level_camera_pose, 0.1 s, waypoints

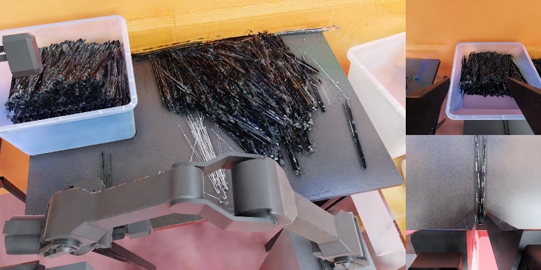R -199 691 220, -7 92 39, 98 0 18, 12. L -357 439 422, -16 66 74, 98 1 20, 86. Camera 708, -1 85 52, 100 1 0
R450673305493592539598500518012 L411610355484566574598501520086

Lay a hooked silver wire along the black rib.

R451670305493592539598500518016
